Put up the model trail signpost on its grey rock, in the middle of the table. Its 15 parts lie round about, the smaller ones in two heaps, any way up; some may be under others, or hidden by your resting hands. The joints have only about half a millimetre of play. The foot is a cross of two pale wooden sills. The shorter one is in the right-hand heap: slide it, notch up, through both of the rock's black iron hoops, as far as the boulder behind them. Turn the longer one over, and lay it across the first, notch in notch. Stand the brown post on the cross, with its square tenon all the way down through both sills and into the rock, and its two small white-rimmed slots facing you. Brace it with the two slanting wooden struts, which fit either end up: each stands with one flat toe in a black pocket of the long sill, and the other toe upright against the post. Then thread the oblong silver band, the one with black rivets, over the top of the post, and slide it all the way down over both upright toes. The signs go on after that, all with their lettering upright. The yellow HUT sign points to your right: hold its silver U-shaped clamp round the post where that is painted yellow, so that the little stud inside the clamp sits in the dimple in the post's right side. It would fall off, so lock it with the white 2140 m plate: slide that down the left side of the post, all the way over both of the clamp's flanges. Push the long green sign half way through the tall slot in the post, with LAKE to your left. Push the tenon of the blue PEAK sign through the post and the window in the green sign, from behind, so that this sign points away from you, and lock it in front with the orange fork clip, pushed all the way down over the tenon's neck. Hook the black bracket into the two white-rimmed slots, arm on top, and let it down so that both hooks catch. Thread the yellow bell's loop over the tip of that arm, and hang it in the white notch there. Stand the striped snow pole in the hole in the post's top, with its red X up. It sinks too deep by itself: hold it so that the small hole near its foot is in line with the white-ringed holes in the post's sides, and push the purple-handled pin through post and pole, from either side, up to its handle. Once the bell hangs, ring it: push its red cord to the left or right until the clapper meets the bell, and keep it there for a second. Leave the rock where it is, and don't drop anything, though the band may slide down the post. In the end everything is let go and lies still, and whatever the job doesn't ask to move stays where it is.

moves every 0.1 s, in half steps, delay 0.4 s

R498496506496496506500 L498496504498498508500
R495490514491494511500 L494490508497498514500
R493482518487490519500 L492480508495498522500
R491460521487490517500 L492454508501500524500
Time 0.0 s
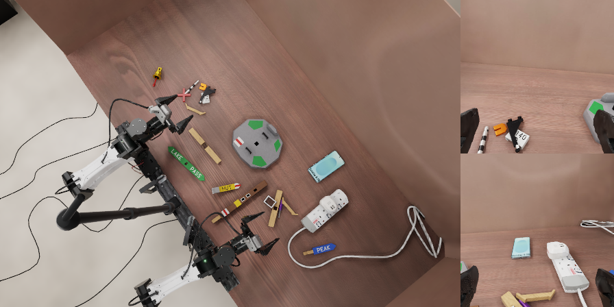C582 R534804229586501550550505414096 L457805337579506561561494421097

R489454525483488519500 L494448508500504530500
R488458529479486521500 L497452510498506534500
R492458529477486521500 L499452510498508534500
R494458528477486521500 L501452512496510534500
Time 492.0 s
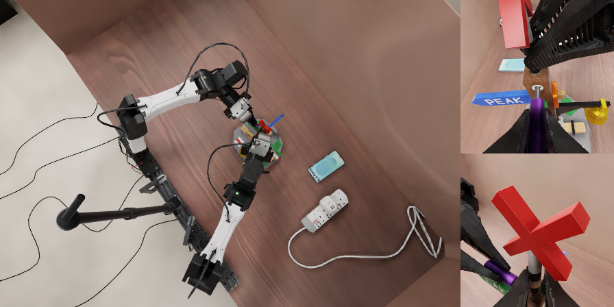C582 R526780309530525592595500469009 L520788316567548443429520433012

L508500494
L508500494
L508500494
L508500494
L508500494
L508500492
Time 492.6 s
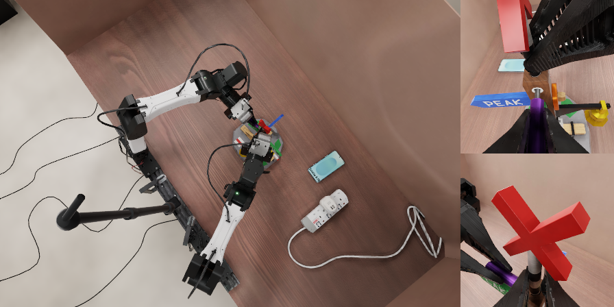C582 R526780309530525592595500469009 L520788315567548443429520433012

L508500494
L508500494
L508500494
L506500496
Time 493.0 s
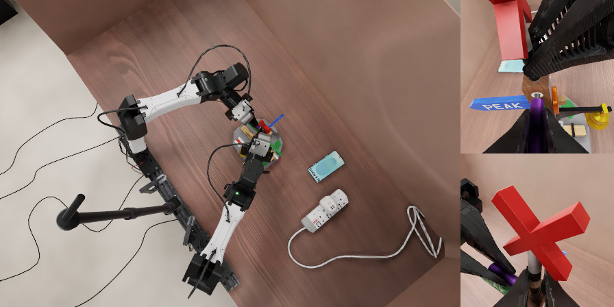C582 R526780309530525592595500469009 L521788314567548444429520433012

L504500496
L504500496
L504500496
L504500496
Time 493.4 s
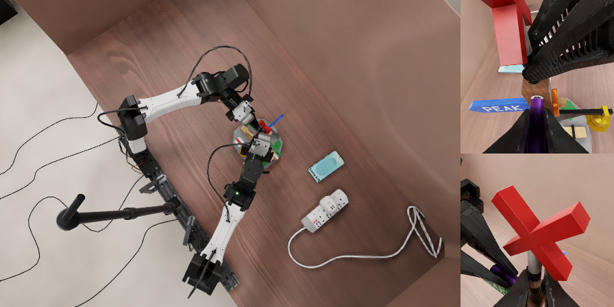C582 R526780309530525592595500469009 L522788313567548444429520433012

L504500498
L504500498
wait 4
L502500498502500502500
hold
L504498498
hold
L502498498502500502500
hold
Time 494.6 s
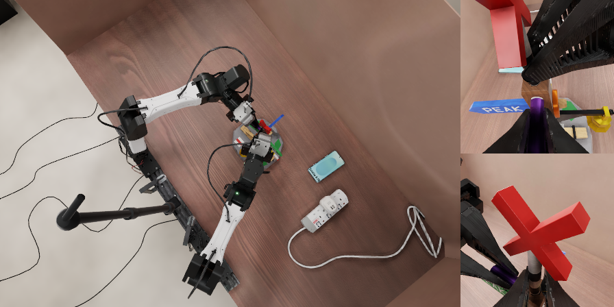C582 R527780309531525592595499469009 L522787313567549444429521433012

hold
hold
hold
R498500502500500500526 L500498500500500500524
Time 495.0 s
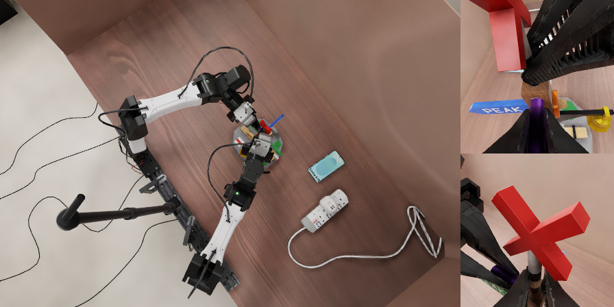C582 R527780309531525592595499468009 L523787313567550445429521433012

R498500502500500500526 L500498498500500500524
R500500500500500500518 L500498504500500500513
L499496512
L499496512
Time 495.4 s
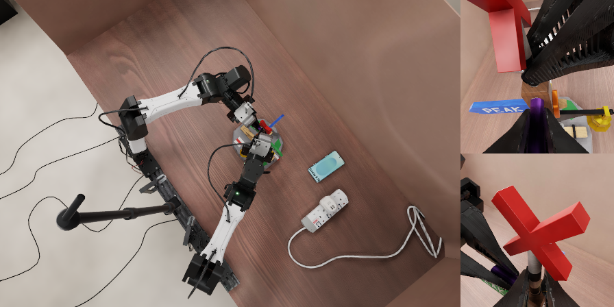C582 R527780309531525592595500469012 L523788312566550445429520433017

L499496510
L498496508
L498496506
L500496504
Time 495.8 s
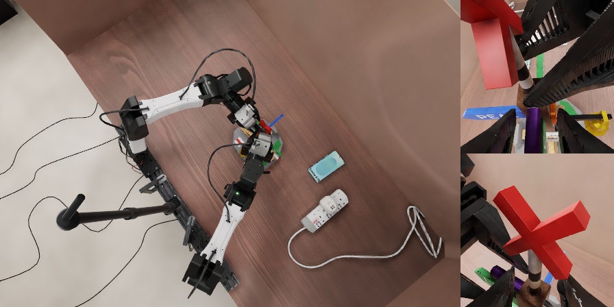C582 R526780309530525592595500469033 L523788311565551444428520434035

hold
hold
hold
R495500486 L491482513502498496500
R489500475 L481468523504494494500
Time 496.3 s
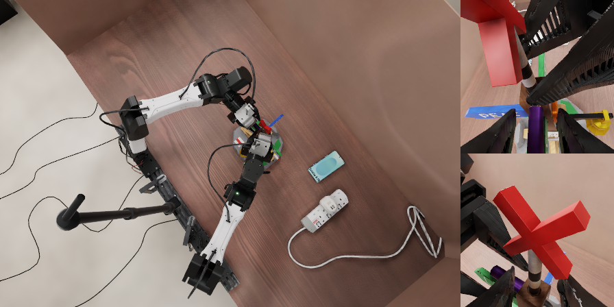C582 R526780309530525592595500469033 L523787311566551444428520434035

R486498463 L473466528504496494500
R486496459 L469462520502498494500
R485492453 L467462516502504494500
R485494445 L465464514502506496500
R492516436498500494500 L476468509504506492500
R502538430499500486500 L490476503503506490500
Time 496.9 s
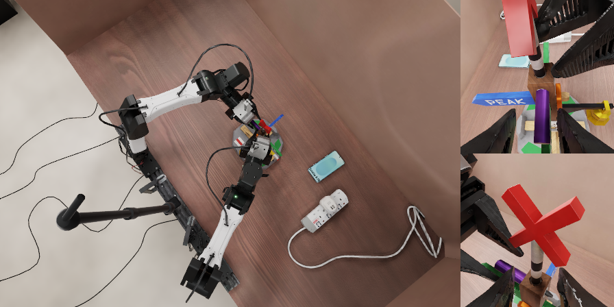C582 R525779306530525592595500469033 L521788316566552446430518431035

R516562431495502474500 L494484494504504494500
R518572435492502466500 L496486494
R513556453492500470500 L496488494
R516550461490502465467 L496488494
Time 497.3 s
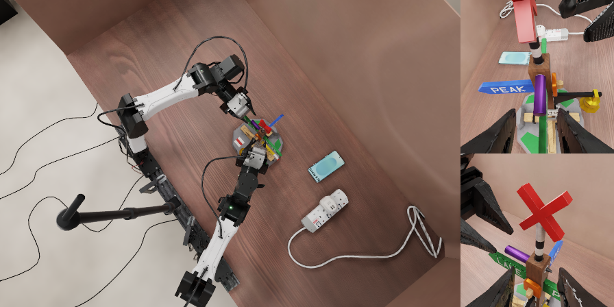C582 R522778298530524592595499469033 L516785319565552445429517432035

R518544465490502457467 L496488494
R522566465481504455489 L496488496
R526586468473506455500 L496488496
R521570477478504467500 L498490496
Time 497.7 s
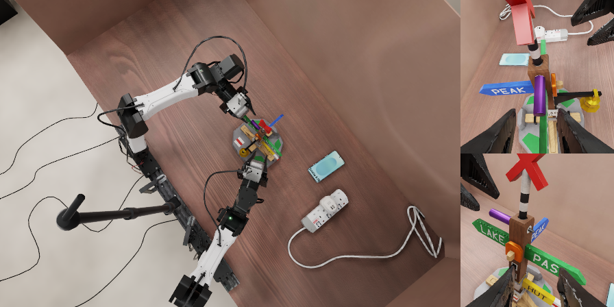C582 R525787289535521591593485467022 L516784319565552445428519433035

R511572485476502465500 L498492498
R502568492478498459500
R500580492471498456500
R499590488467498454500
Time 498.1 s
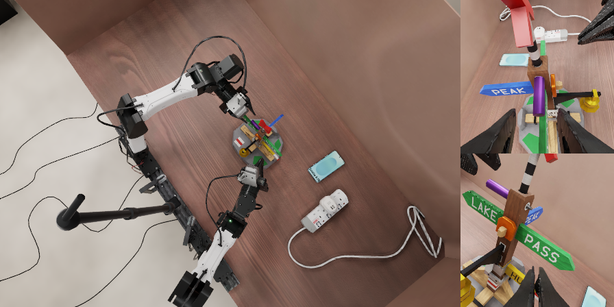C582 R526794285539518591588464469000 L516783319566551445428519433035

R497586486467496452500
R497584482467496452500
R487584489467494452500
R480582495467494452500
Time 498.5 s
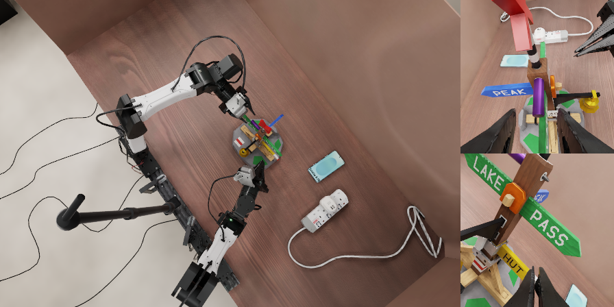C582 R527803284541517589579445474000 L516783319566551445429520433035

R468580506467492454500
R465576510468492458500
R476558505474494469500
R485540513482498473500
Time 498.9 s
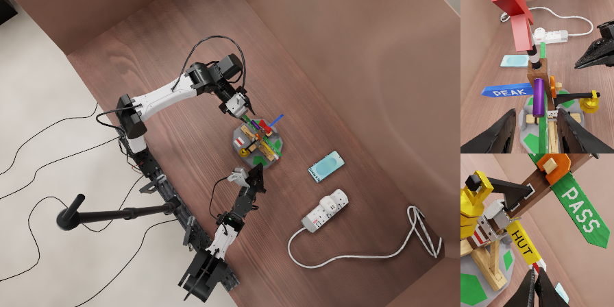C582 R526813284543517589564425484000 L516783319566551445429520433035

R491524521489498477500
R489522525491498478500
R497506524495498482500
R499504520497500486500
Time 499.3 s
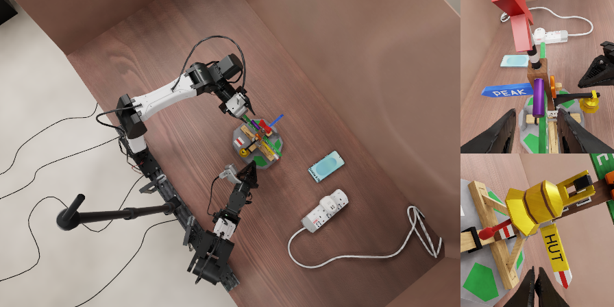C582 R521821287541519589548412497000 L516783319566551445429520433035

R501510512495500490500
R499516510496500492500
R501514510496500494500
R499514510496500494500
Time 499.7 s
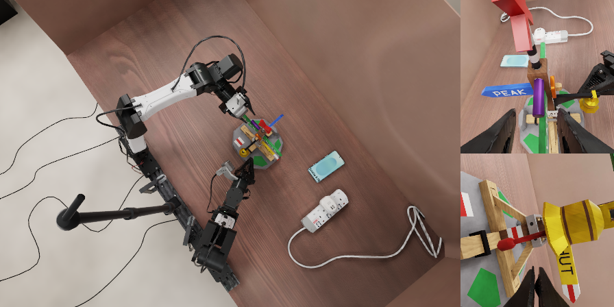C582 R519824290540520589540408502000 L516783319566551445429520433035

R499514510496500494500
R500510508
R502504506
R502498504
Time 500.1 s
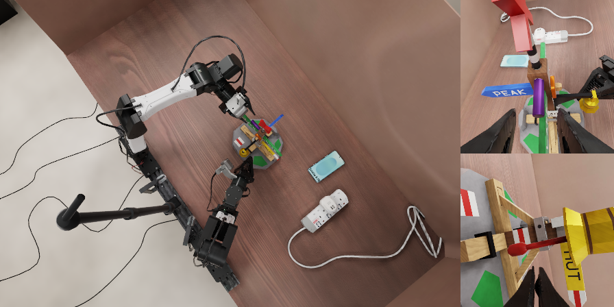C582 R518827292540521589538408505000 L516783319566551445429520433035

R502498504
R502498504
R502500504
hold
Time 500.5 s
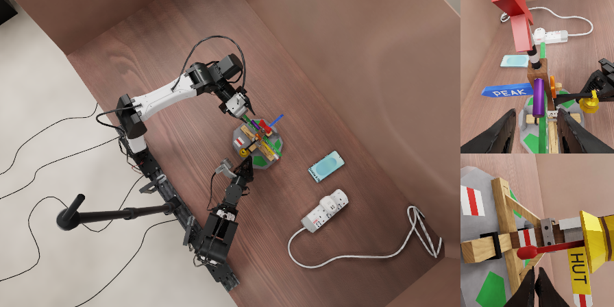C582 R518829292540523589537407507000 L516783319566551445429520433035

hold
hold
hold
hold
hold
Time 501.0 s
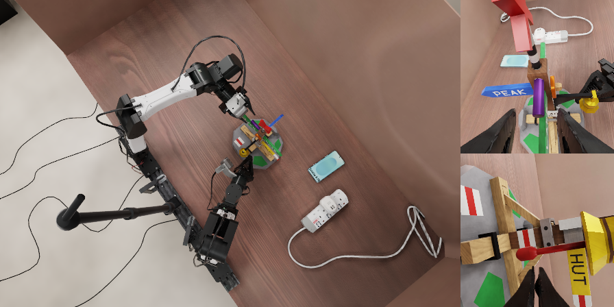C582 R518829293540522589536407507000 L516783319566551445429520433035

R494500506
R489500511
R487500513
R489500513
R491502513
R491504513
R491508511
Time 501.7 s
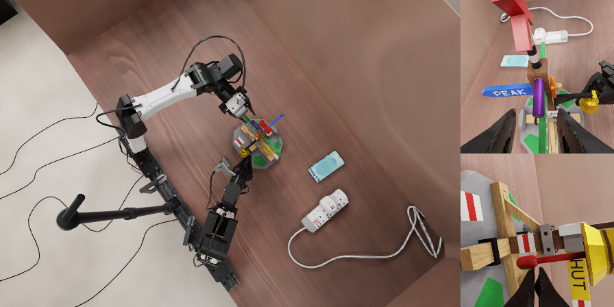C582 R517828294540521589535407507000 L516783319566551445429520433035

R491508511
R496508506
R496508506
R494508506
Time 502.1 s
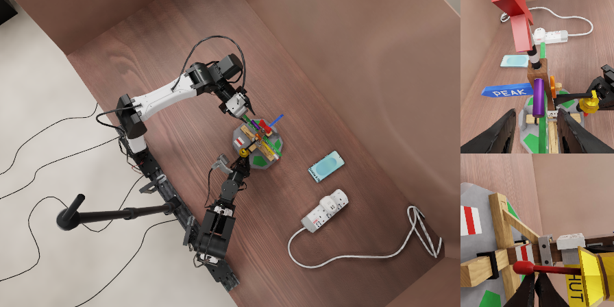C582 R514827297540520590534406506000 L516783319566551445429520433035

R492506506
R492506506
R492506508
R494506506
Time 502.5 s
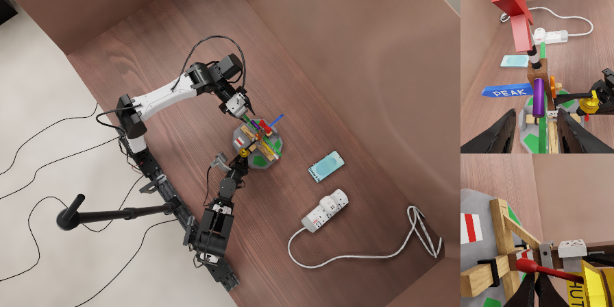C582 R513827299540520589533406506000 L516783319566551445429520433035

R498508502500504506500
R500508498500504506500
R502508498500502506500
R502504498
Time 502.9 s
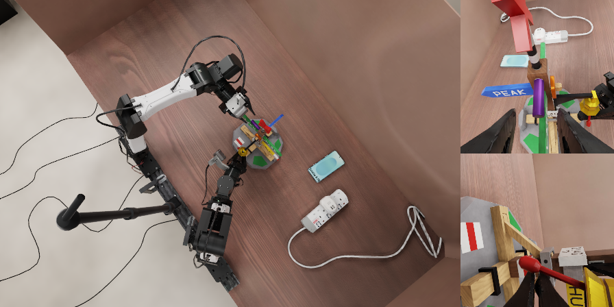C582 R511827300540520589533406506000 L516783319566551445429520433035

R502504498
hold
hold
hold
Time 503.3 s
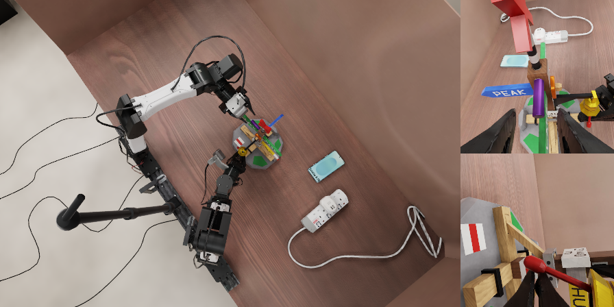C582 R511828301541521589533406507000 L516783319566551445429520433035

hold
hold
hold
hold
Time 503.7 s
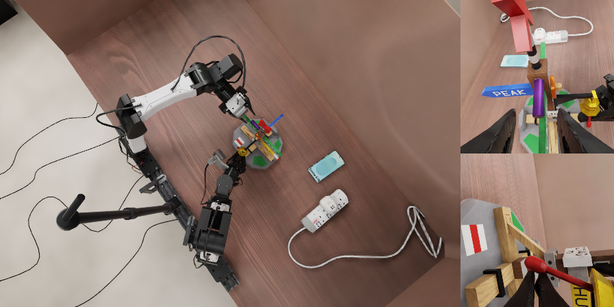C582 R511828301541521589535407506000 L516783319566551445429520433035

hold
hold
hold
hold
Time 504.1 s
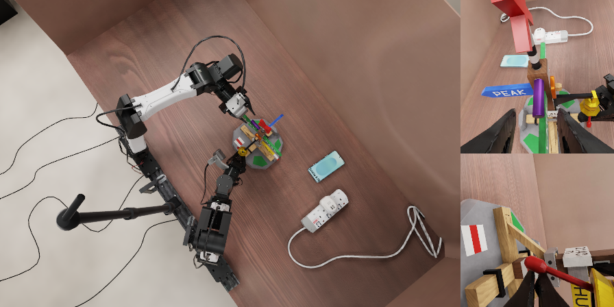C582 R511828301541521589536407506000 L516783319566551445429520433035

hold
hold
hold
R513498481500502500500
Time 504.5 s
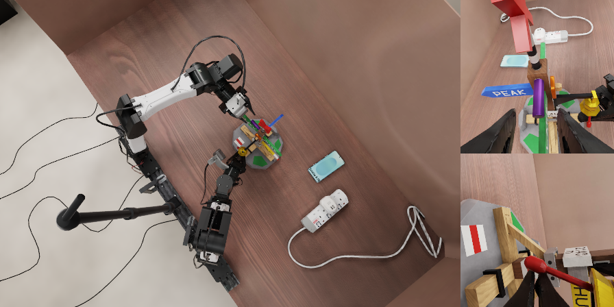C582 R511828301541521589536407506000 L516783319566551445429520433035

R524496463500504500500
R530498458
R524490469
R519482479
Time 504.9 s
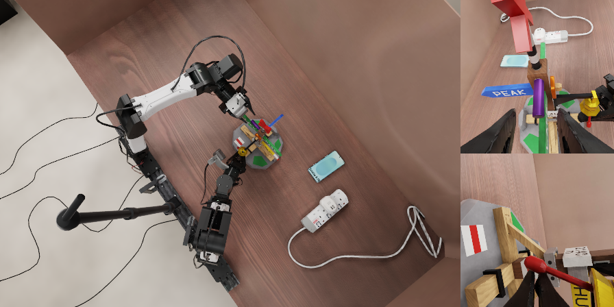C582 R511828300541521589536407505000 L516783319566551445429520433035

R515484479502496496500
R508482469
R500478462502496496500
R496478458502496496500
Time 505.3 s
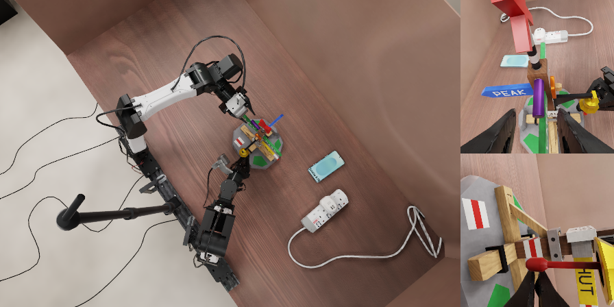C582 R515830295543523587537407506000 L516783319566551445429520433035

R494478458502496496500
R481474455502496496540
R469466456502494496540
R474472469502494496540
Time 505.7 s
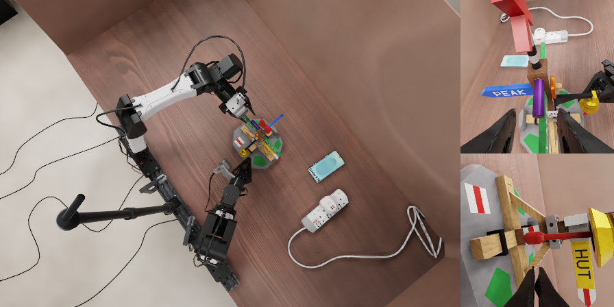C582 R517830290542523588538408506000 L516783319566551445429520433035

R478472471502496496540
R478482469498496496540
R478476467500496496529
R483480479502498496514
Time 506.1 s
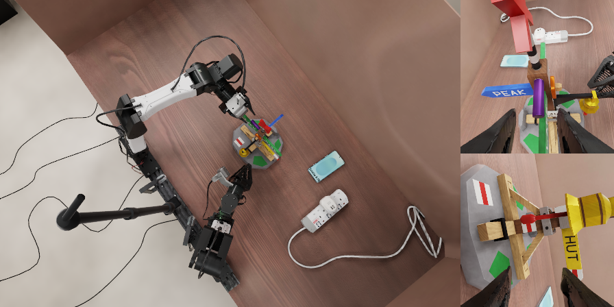C582 R515826283542522588537407505043 L516783319566551445429520433035

R482478473500498496505
R482478459
R486474467
R491478484504500494500
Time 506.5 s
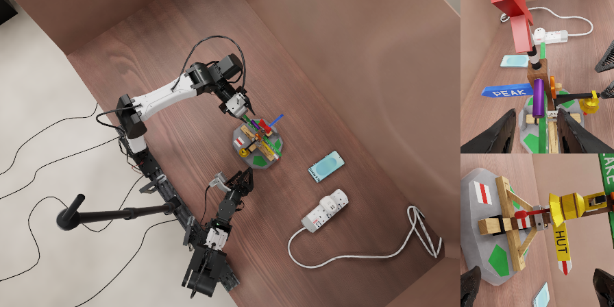C582 R513822279541521589537407505094 L516783319566551445429520433035

R496502494
R496506494
R496502494
R496502494
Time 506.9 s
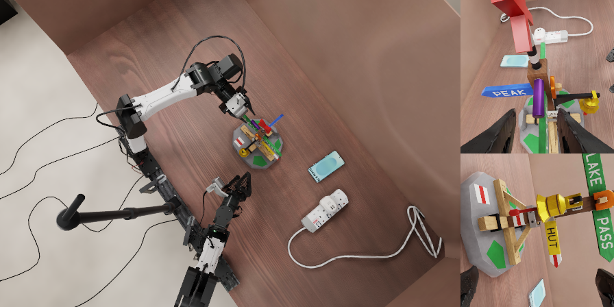C582 R511818274541521589537407505096 L516783319566551445429520433035

R498502496
R500504496
R500504498
hold
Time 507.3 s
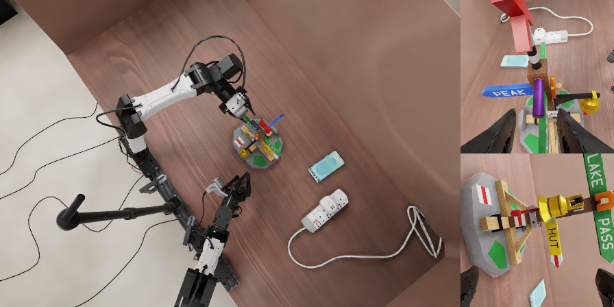C582 R510819274540521589537407505096 L516783319566551445429520433035

hold
hold
L492494508
L483488517
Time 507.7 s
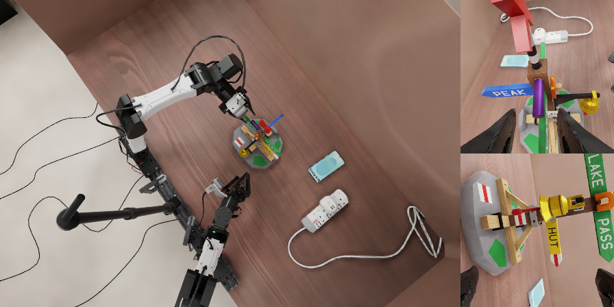C582 R510819274541521589535407506096 L516783319566551445429520433035

L476490531500500502540
L474496541498500502540
L486502535500502500540
L478486529504504496522
L461460526506504492511
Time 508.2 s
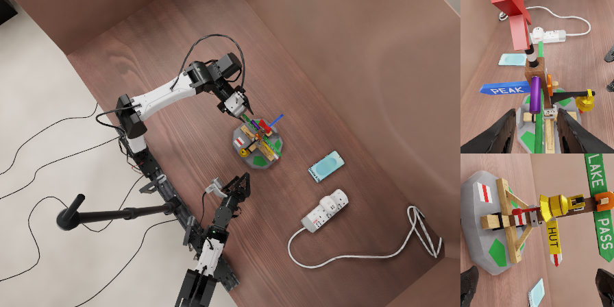C582 R510819274541521589535407506096 L513782319565552445428517432046

L471460522507504488500
L489476515507504488500
L498492500504504494500
L498494498
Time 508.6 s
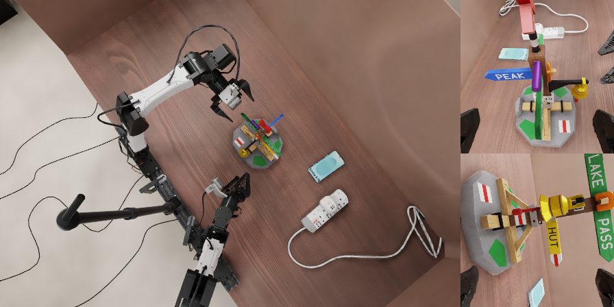C582 R510819274541521589535407506096 L508779325564553444429514431096

L500496498
L500496498
hold
hold
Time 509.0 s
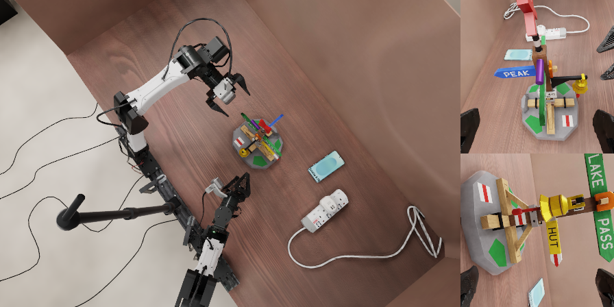C582 R510819274541521589535407506096 L506776328566552446429519432096

hold
hold
hold
hold
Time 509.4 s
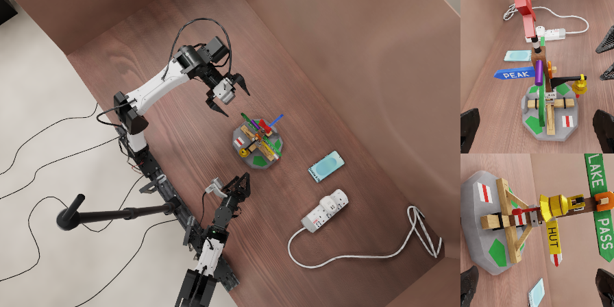C582 R510819274541521589535407506096 L506775327566551445429519432096

hold
hold
hold
hold
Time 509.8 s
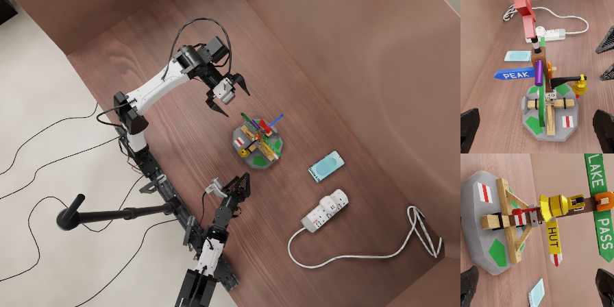C582 R510819274541521589535407506096 L506775327566551445429519433096

hold
hold
hold
hold
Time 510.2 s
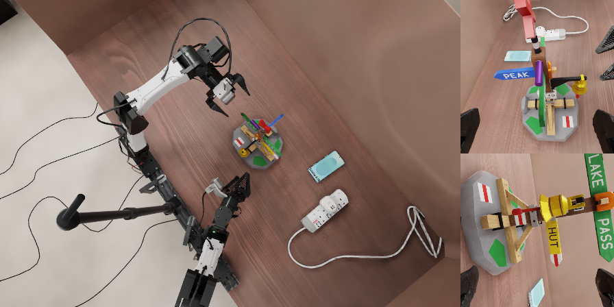C582 R510819274541521589535407506096 L506775327566551445429520433096

done
